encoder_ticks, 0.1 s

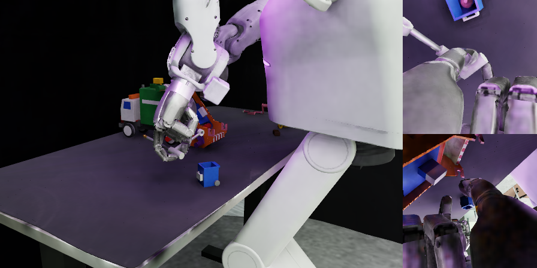R joints 111 -32 -43 96 -100 -17 24, 368 -10 148, -16 24 -96, -39 -91 -16, 20, tips -38 -80 197, -34 -106 195, -18 -75 99, 1 -78 91, 19 -87 80. L joints 137 -10 -98 132 32 -37 -11, 249 304 81, -17 -23 -96, 20 94 -26, 13, tips -40 85 193, -39 106 194, -17 75 101, 3 76 93, 21 82 84. Camera -227 922 338, 54 -80 -26, -83 -56 0
3312,1689,1561,3141,916,1849,2317,20,-38,-80,197,-34,-106,195,-18,-75,99,1,-78,91,19,-87,80,3612,1931,933,3552,2414,1629,1919,13,-40,85,193,-39,106,194,-17,75,101,3,76,93,21,82,84

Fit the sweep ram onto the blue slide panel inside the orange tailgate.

3312,1685,1558,3133,953,1847,2327,23,-38,-80,197,-34,-105,195,-18,-75,99,1,-78,91,19,-87,80,3635,1911,937,3559,2391,1643,1925,0,-40,85,193,-39,106,194,-17,75,101,3,76,93,21,82,84
